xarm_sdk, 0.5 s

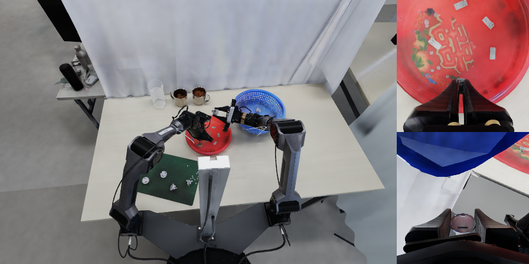R 466 -93 147, 47 86 -20, -83 35 -44, 33. L 371 -10 72, 17 -22 -96, -63 -78 7, 8. Camera -161 35 972, 53 -3 -85, -6 -100 0
right.set_servo_cartesian([466.0, -93.1, 146.7, -114.9, 61.3, -50.9])
right.set_gripper_position(278)
left.set_servo_cartesian([370.8, -9.9, 71.6, 176.1, -15.7, -37.8])
left.set_gripper_position(65)

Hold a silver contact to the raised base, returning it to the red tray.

right.set_servo_cartesian([468.3, -92.0, 144.8, -115.4, 61.1, -51.9])
right.set_gripper_position(0)
left.set_servo_cartesian([405.2, -27.1, 133.7, 164.6, -21.5, -31.2])
left.set_gripper_position(0)
